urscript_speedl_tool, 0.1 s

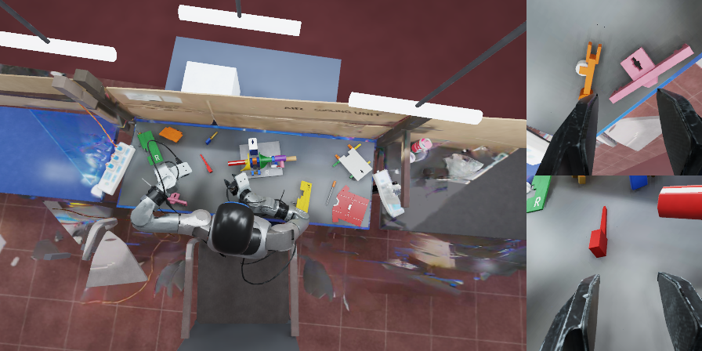R -141 1205 172, -63 43 65, 77 37 52, 36. L -365 1151 142, -12 99 -10, 56 -2 -83, 36. Camera 1270, 0 99 15, 100 0 0

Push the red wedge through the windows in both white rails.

speedl(in_tool([-0.012, -0.060, 0.095, -0.10, -0.08, -0.47]), a=5) # right
rq_move(141) # right
speedl(in_tool([0.015, -0.038, 0.092, 0.04, -0.24, 0.46]), a=5) # left
rq_move(145) # left
